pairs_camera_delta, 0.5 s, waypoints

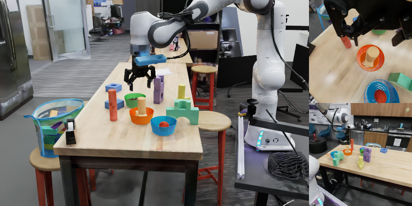R -67 -62 1291, -2 93 38, 86 -18 48, 89. Camera 569, 0 -93 -36

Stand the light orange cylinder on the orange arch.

position x=+3 y=-16 z=-10 rotation rx=-0.9 ry=+0.5 rz=-1.1
